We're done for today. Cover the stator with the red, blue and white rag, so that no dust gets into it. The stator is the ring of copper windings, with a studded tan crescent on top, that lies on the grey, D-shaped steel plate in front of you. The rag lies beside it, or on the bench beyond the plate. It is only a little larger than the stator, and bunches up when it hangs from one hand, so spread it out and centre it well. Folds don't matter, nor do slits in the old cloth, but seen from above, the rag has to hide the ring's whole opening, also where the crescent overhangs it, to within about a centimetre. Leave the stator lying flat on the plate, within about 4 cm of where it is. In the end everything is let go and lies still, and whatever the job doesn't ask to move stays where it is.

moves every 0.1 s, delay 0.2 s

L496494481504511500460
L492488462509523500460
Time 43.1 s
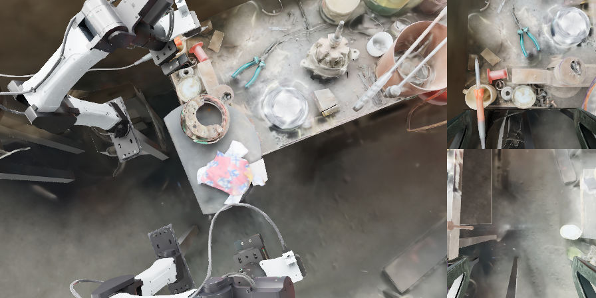C584 R526697205547587517537499407098 L475697333547587519540498408098

L487482448513532499467
L484478445516535497485
L484479446516536498493
L486481448516536499500
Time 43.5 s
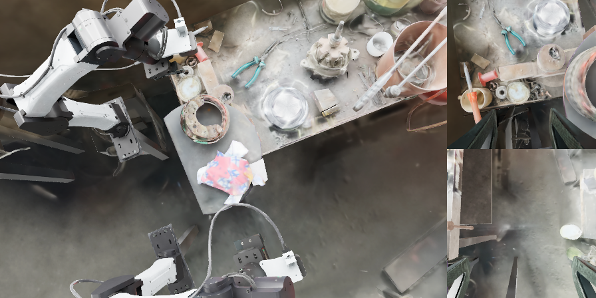C584 R526697205547587517537499407098 L473694321551585513517505402048

L492484452517535499500
L496485454518534498500
L500491457519532499500
L504495460519531499500
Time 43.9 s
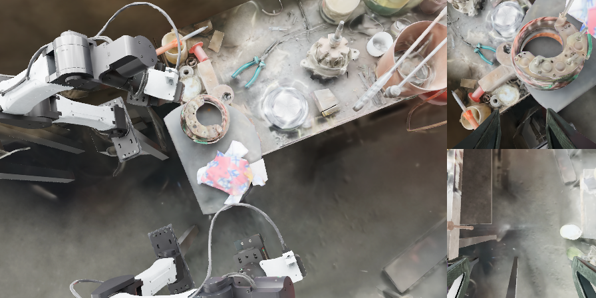C584 R526697205547587517537499407098 L469690301553585502474518405045

L508498462519530500500
L510500462519530500500
L511501460519530500500
L511500460518531499500
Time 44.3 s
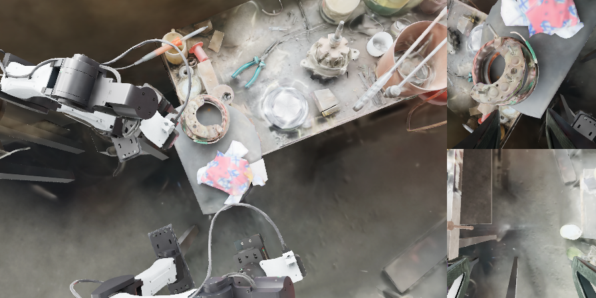C584 R526697205547587517537499407098 L470691283551586495439532427045

L513506464517529501500
L515512469516527504500
L518517472515524507500
L519520472514524508500
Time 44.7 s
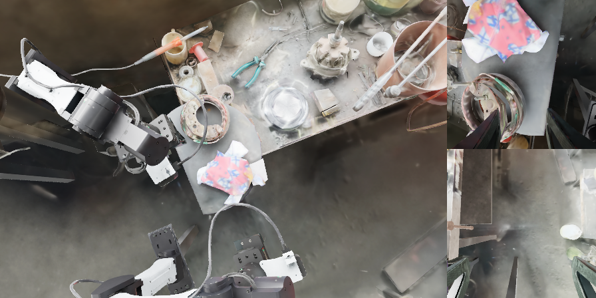C584 R526697205547587517537499407098 L473695269544589495418538458045

L516520476512521509500
L513519479509519509500
L510515484505516509500
L507514487503513509500
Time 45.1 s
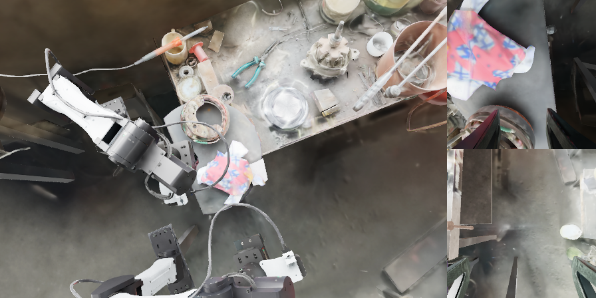C584 R526697205547587517537499407098 L479705261532595501407532484045

L504507490500509506500
L502500493498506503500
L501495495497503500500
L501494497497502499500
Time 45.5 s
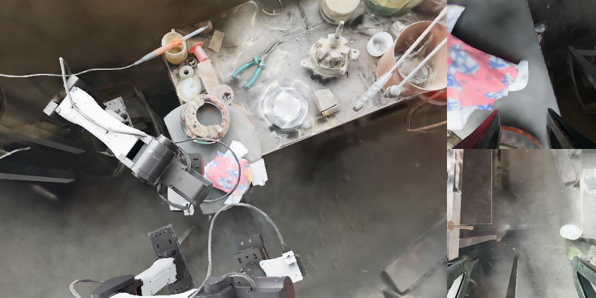C584 R526697205547587517537499407098 L481711258523597504403523496045

L501494497
L501494497
L502495498
L501497499
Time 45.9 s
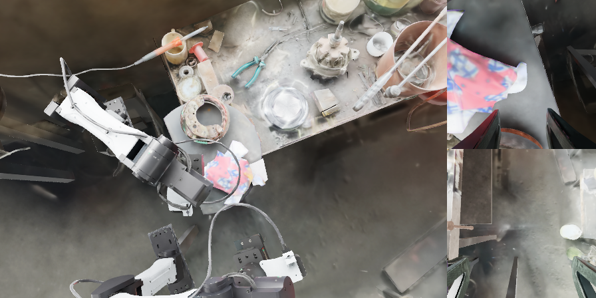C584 R526697205547587517537499407098 L481710257523597502403523498045

hold
hold
hold
hold
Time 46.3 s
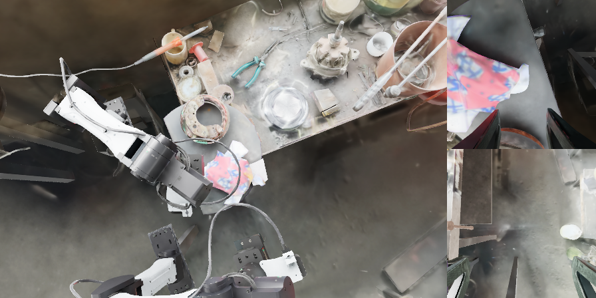C584 R526697205547587517537499407098 L481709256524597500403524498045

L500503500501500502495
L500507499501500504495
L501510498500500505500
L501510498500500505500
L499510498500500505500
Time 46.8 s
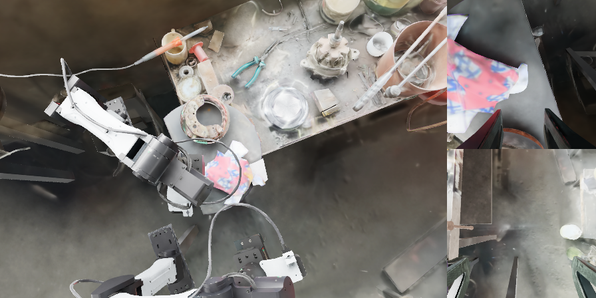C584 R526697205547587517537499407098 L481710256522598501402522498041

L499511498500500505500
L499512498500500506500
L499513498501500506500
L498514498501500506500
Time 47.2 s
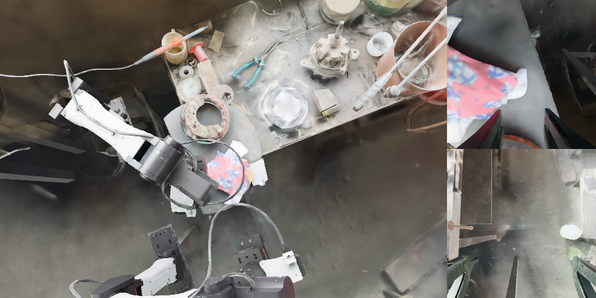C584 R526697205547587517537499407098 L481712256518598500402518498041

L498514498501500506500
L497515499501500507500
L497517500501500507500
L497517501501501507500
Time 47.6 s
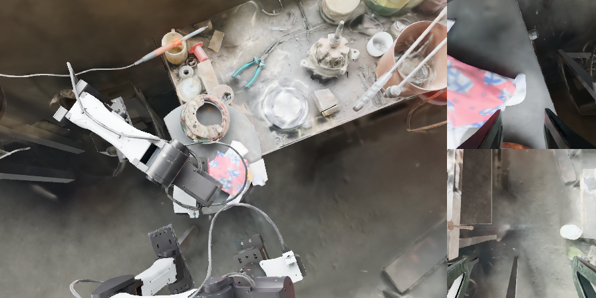C584 R526697205547587517537499407098 L482714255514599500401514497041

L496517501501501507500
L497518500501501506500
L497519500501501506500
L497519500501500506500
